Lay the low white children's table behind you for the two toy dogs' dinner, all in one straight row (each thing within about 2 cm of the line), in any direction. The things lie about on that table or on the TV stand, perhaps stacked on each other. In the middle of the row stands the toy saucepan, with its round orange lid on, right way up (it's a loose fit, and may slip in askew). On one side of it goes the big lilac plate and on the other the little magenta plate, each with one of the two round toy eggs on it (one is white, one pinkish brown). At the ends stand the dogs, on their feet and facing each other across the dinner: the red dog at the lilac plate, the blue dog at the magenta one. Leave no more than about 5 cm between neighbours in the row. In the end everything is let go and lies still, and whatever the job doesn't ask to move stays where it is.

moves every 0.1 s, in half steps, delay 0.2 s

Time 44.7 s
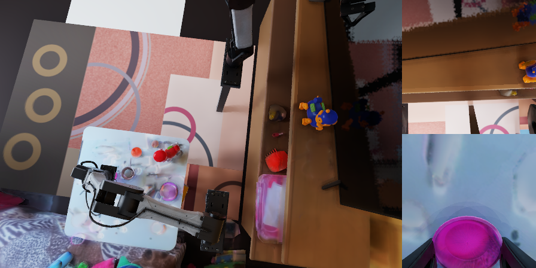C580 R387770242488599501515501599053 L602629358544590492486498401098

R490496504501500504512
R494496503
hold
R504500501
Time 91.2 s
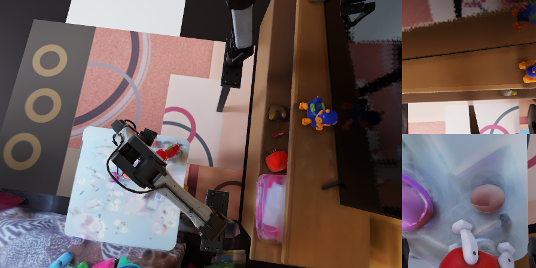C580 R437756278516598491544501590097 L602629358544590492486498401098

R506514511496524501500
R498512510498518502500
R494510511498516502500
R496510513498516502500
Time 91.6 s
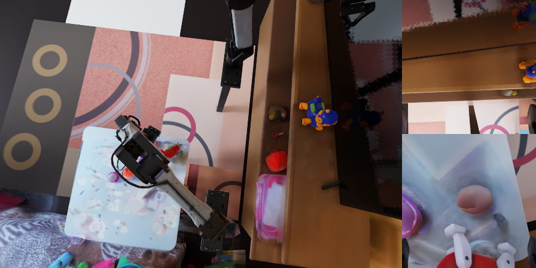C580 R439757281515598490554501584097 L602629358544590492486498401098

R498512512498516502500
R500512510498516502500
R499512504498512500500
R498512498498510500500
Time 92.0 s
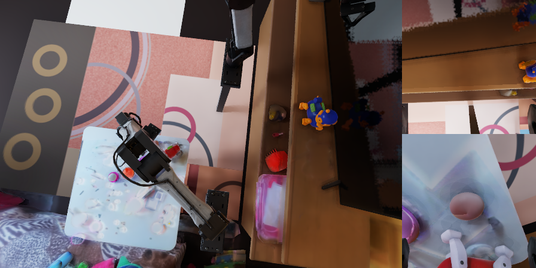C580 R438757284513599490558500581097 L602629358544590492486498401098

R495512497496508501500
R497512494496506501500
R497512494496506501500
R497512494496506501500
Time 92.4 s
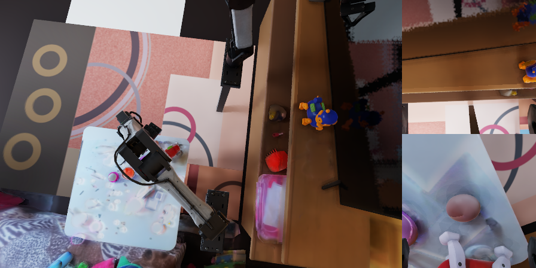C580 R438757285512599491560500580097 L602629358544590492486498401098

R499510494
R500504498
hold
hold
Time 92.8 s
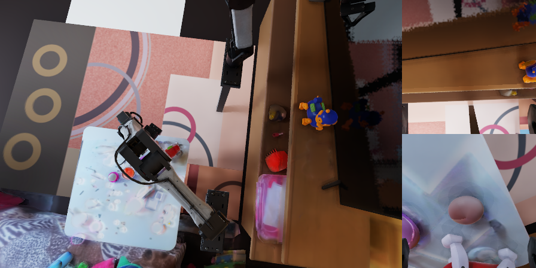C580 R438758284512599489562502579097 L602629358544590492486498401098

hold
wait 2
R507520493499498496495
R510536486497498496495
R513546482497498494492
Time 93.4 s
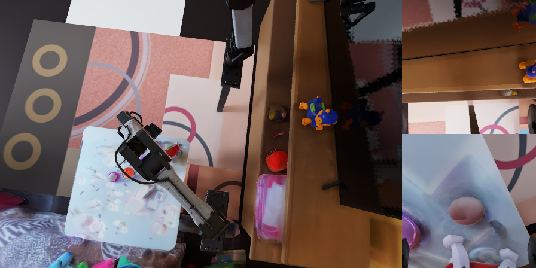C580 R438758284511599488562502578096 L602629358544590492486498401098

R510534486497498496492
R500524498502498500492
R489518508505498503492
R487514510507498503492
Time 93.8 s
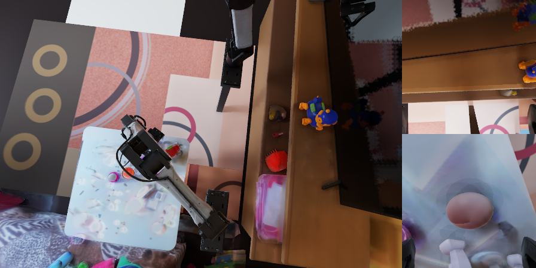C580 R442765281515598484562503578085 L602629358544590492486498401098

R493516505505498503492
R494518503504498501492
R494516503504498501492
R494518503504498501492
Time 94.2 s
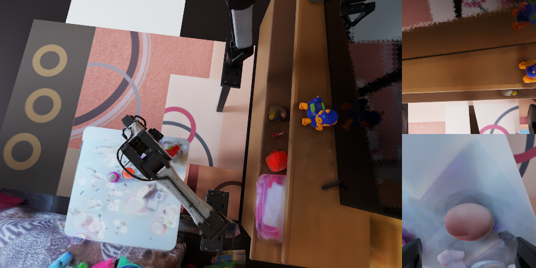C580 R441767282514598486562503578073 L602629358544590492486498401098

R495516505504498501492
R491512507505498503493
R487508510507498503500
R487504510505498503500
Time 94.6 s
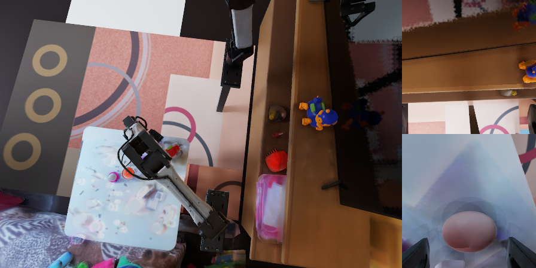C580 R441770281514598486562503578061 L602629358544590492486498401098

R489502510
R493502505
R496502503
R496502501
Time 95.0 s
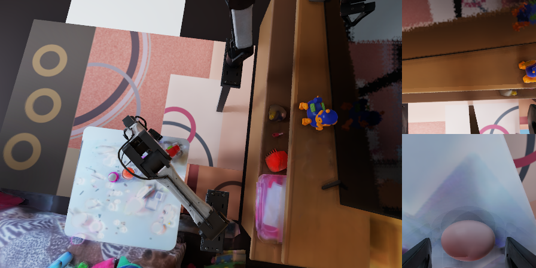C580 R440770282513598487562502578061 L602629358544590492486498401098

R496502501
R496502501502498502495
R498502500502498500495
R502500498502500500492
R504500497500500498492
R506500497500500498492
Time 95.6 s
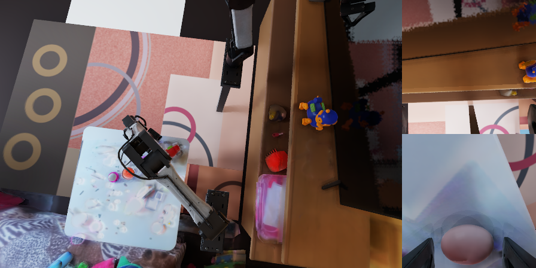C580 R439770283512599488562502578053 L602629358544590492486498401098

R505500495500500498492
R503500495500500498492
R504500497500500498492
R502498500500500500492
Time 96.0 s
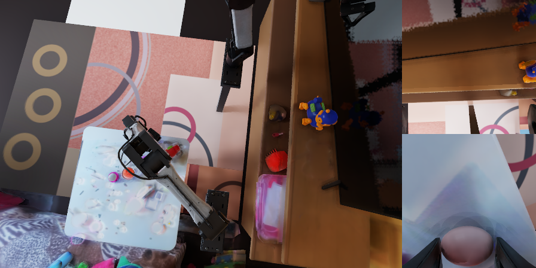C580 R439771283512599488562502578041 L602629358544590492486498401098

R500498500500500500492
R500498500500500500492
R500498500500500500495
R502498500500500500506
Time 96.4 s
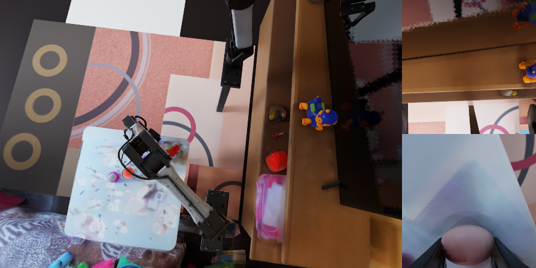C580 R439771283512599488562502578038 L602629358544590492486498401098

hold
hold
hold
hold
hold
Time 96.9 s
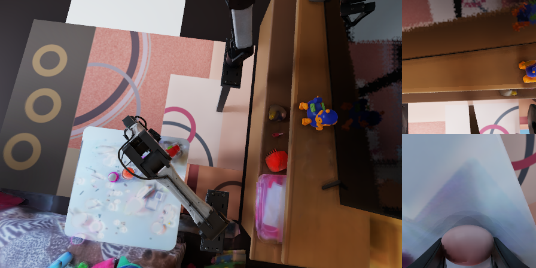C580 R440771283512599488562502578038 L602629358544590492486498401098

hold
hold
R500484500
R499468496498500498500
R483470497497490496500
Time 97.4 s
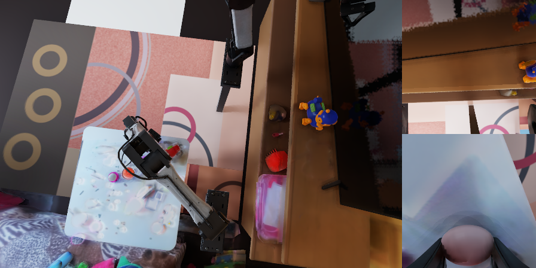C580 R440771282512598487562502578038 L602629358544590492486498401098

R460474506498478498500
R423466524503468504500
R401468530505458509500
R431488515503466506500
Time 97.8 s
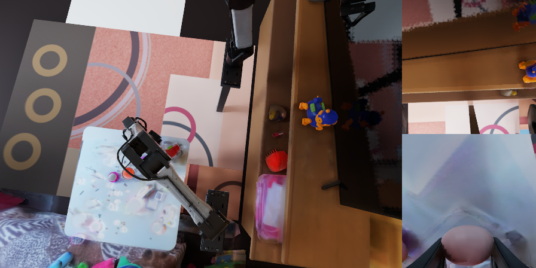C580 R438766281516598485558503581038 L602629358544590492486498401098

R447486508503470506500
R453478509505472503500
R429444509509464509500
R404416507514454514500
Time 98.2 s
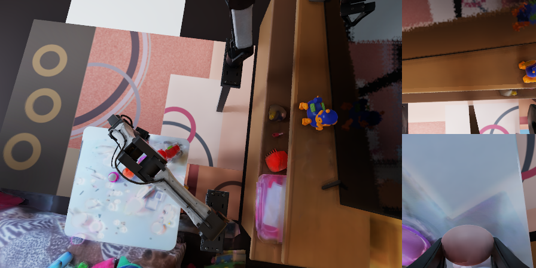C580 R428762283515598488545504589038 L602629358544590492486498401098

R414414481512448514500
R423406472515444516500
R458418462512450512500
R490444451507456507500
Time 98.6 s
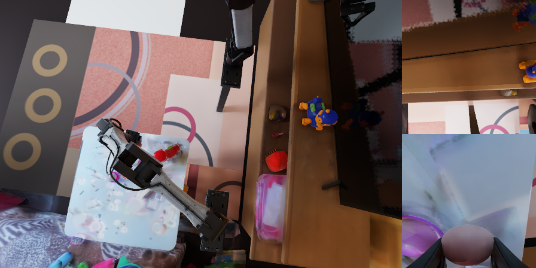C580 R419755278514599494524502597038 L602629358544590492486498401098

R517470441504460501500
R514480459502470500500
R513484464502474500500
R506484473505478503500
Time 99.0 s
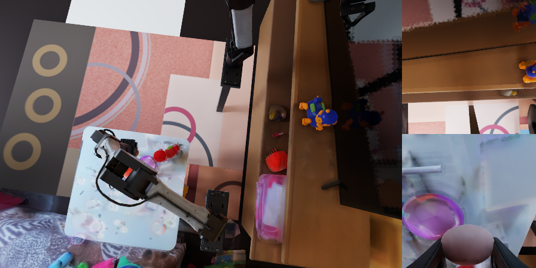C580 R423752267515599497505502600038 L602629358544590492486498401098

R508482472505478503500
R497478482505482503500
R492482489503484504500
R487486496503488506500
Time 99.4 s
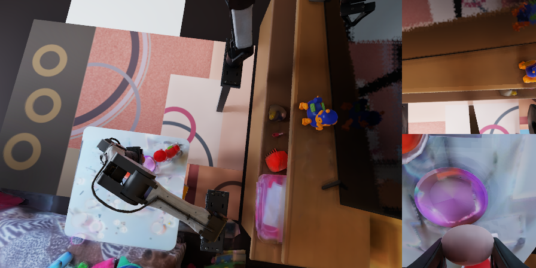C580 R429754260518598497497504600038 L602629358544590492486498401098

R486488498505488505500
R484486499505490505500
R482484499505490507500
R480484501505490507500
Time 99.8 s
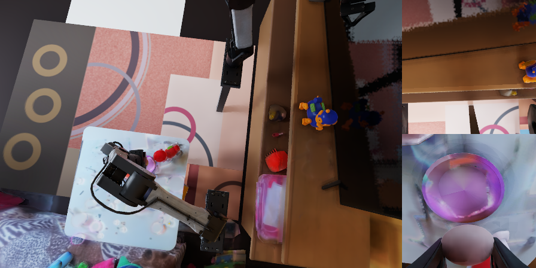C580 R432756258519598497494505600038 L602629358544590492486498401098

R480484501503492506500
R478484503503492508500
R476484504505492507500
R476482504503492506500
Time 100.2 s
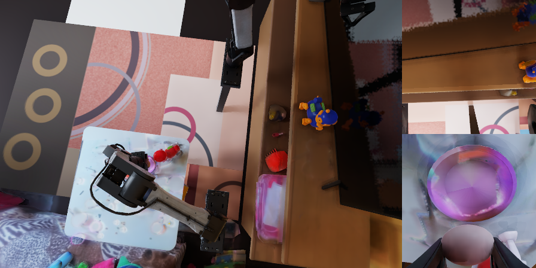C580 R433757256520598497493505600038 L602629358544590492486498401098

R473480508505492507500
R469478511505494507500
R471478511505494507500
R471478511505494507500
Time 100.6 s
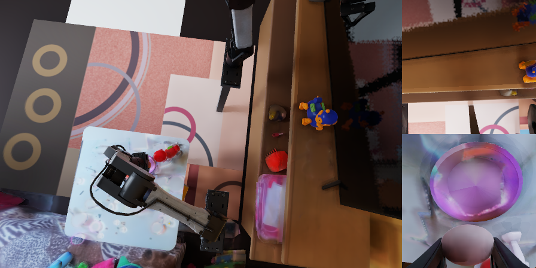C580 R434758256520598497492505600038 L602629358544590492486498401098

R471478511505494507500
R473480510503496508500
R477484510503498506500
R485492508
R489496506
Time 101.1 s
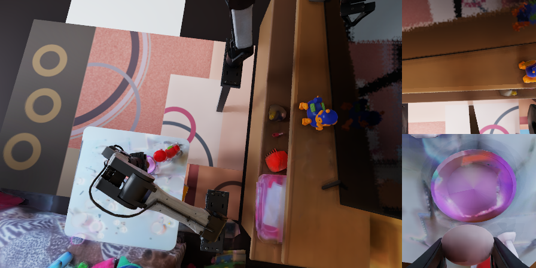C580 R432756256518598498490504599038 L602629358544590492486498401098

R494498503
R494498503
hold
hold
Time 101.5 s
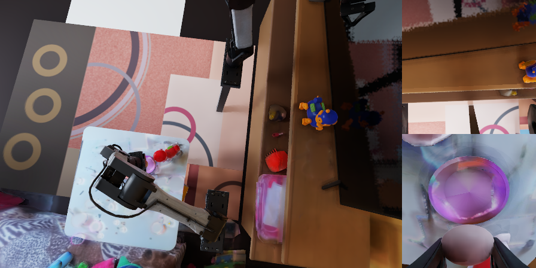C580 R430755257517599499489503599038 L602629358544590492486498401098

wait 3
R509520495498500498500
R513536490497500496500
R520548487497500492500
R524554484495500493500
R526562484495500493500
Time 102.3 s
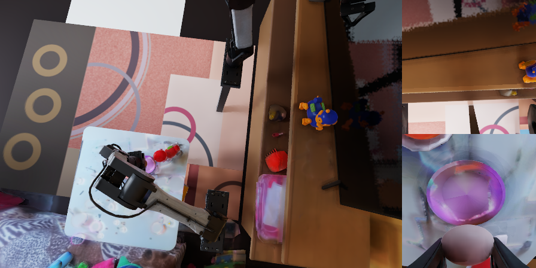C580 R429755258515599500489502599038 L602629358544590492486498401098

R524560484495500493500
R520554487497500492500
R519550489497500494500
R521550489497500494500
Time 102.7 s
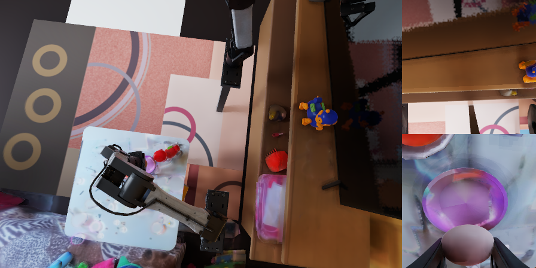C580 R429759258516599500489502599038 L602629358544590492486498401098

R524548486497500492500
R522546488497500492500
R517542491497500494500
R519540491
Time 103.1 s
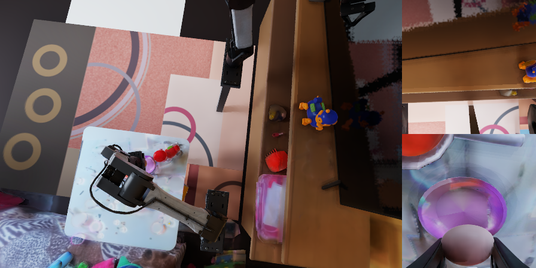C580 R428761258515599500489501599038 L602629358544590492486498401098

R522538488497500494500
R526538486495500493500
R530538483495500493500
R530538483495500493500
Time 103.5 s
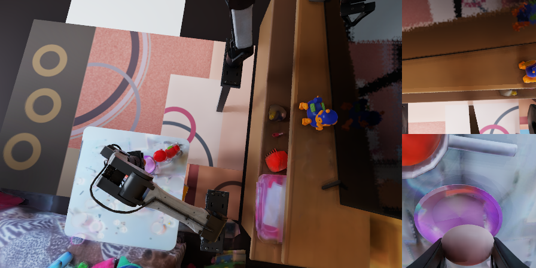C580 R426762259513599501489500599038 L602629358544590492486498401098

R530538483495500491500
R530532485495500491500
R517518491
R506504499500500498518
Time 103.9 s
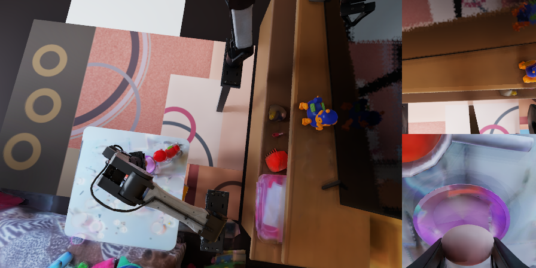C580 R429766257516599499489502599038 L602629358544590492486498401098

R500498502500502500518
R500498500500502500510
hold
hold
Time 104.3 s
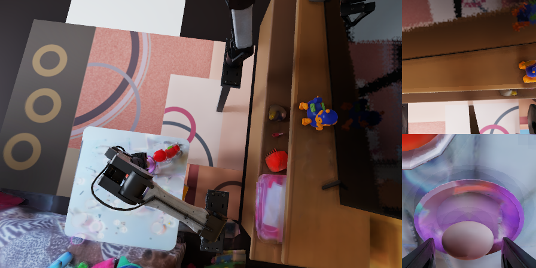C580 R430767257517599499489503599055 L602629358544590492486498401098

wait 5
R491480507503500504500
R481462511503500506500
R476438514505500507500
R469414519506500511500
R471394523506502511500
R481392523505504509500
R498398527505508507500
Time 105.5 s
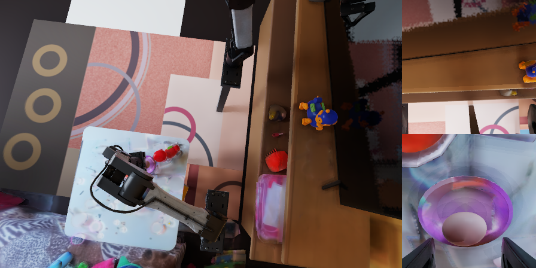C580 R427759258514599501489501599055 L602629358544590492486498401098

R511406531503514508500
R523410541503518508540
R526412549504522510540
R530412550504522510522
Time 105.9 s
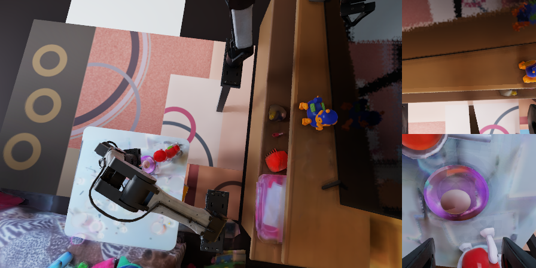C580 R428746262512599502493499600076 L602629358544590492486498401098

R532414548504524510505
R536416547504524512500
R537420545504524512500
R541420542504526512500
